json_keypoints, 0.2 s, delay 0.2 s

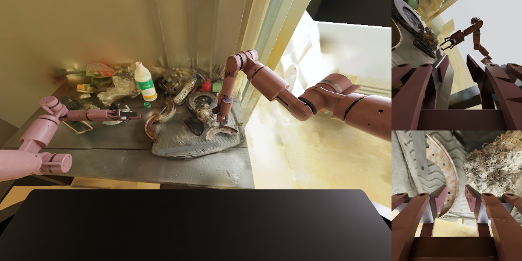R 518 -131 74, -1 0 -100, 97 22 -1, 35. L 472 274 188, 0 -100 0, -48 0 88, 36. Base. Head 0 54. Camera 61 2 645, 58 0 -81, 0 -100 0
{"right": {"points": [519.5, -130.8, 193.6, 491.7, -137.1, 73.9, 545.1, -124.8, 73.4]}, "left": {"points": [471.9, 394.2, 188.0, 458.8, 274.2, 212.4, 485.4, 274.2, 163.6]}, "base": [0.0, 0.0, 0.000], "head": [-0.001, 0.947]}

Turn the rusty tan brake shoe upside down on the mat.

{"right": {"points": [502.0, -153.1, 257.5, 473.8, -159.3, 137.7, 528.7, -146.7, 137.3]}, "left": {"points": [471.8, 394.2, 187.9, 458.8, 274.2, 212.4, 485.4, 274.3, 163.3]}, "base": [-0.1, 0.0, 0.000]}
